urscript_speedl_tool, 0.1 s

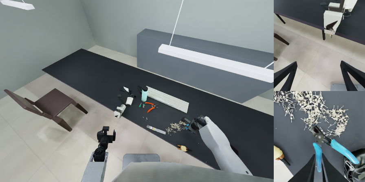R 470 829 193, 1 100 -1, 69 1 72, 12. L -237 780 170, -7 62 78, 99 13 -1, 89. Base. Camera 916, 0 80 60, 100 0 0

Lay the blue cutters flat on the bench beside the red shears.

speedl(in_tool([0.225, 0.034, 0.022, -0.03, -0.07, -0.46]), a=5) # right
rq_move(255) # right
speedl(in_tool([0.000, 0.000, 0.000, 0.00, 0.00, 0.00]), a=5) # left
rq_move(2) # left
set_base([0.000, 0.000, 0.00])
